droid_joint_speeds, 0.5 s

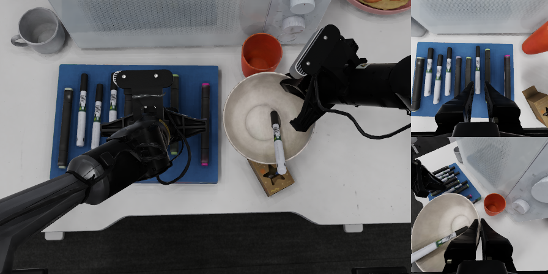R joints 7 90 -52 51 40 -83, 335 -150 151, 31 56 -77, 82 -57 -9, 6. L joints -52 105 -59 32 37 -74, 296 67 92, 42 0 -91, 1 -100 1, 21. Camera 84 -9 856, 23 0 -97, -2 -100 0

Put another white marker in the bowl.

[0.01, 0.00, 0.01, 0.01, -0.01, -0.01, 1.00, 0.00, 0.02, 0.02, 0.05, -0.03, -0.05, 0.79]
